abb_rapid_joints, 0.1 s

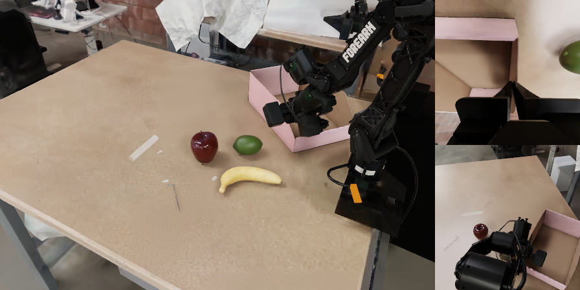R joints -28 81 16 11 7 -171, 235 -149 83, 46 -39 -80, 63 77 -1, 2. Camera 27 636 617, 37 -68 -63, -87 -49 2
MoveAbsJ [-27.8,81.1,15.7,11.3,6.8,-170.8], vmax, fine, tool0;
g_MoveTo 2.3;

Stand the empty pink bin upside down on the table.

MoveAbsJ [-28.8,78.1,19.5,4.7,2.7,-169.8], vmax, fine, tool0;
g_MoveTo 0.0;
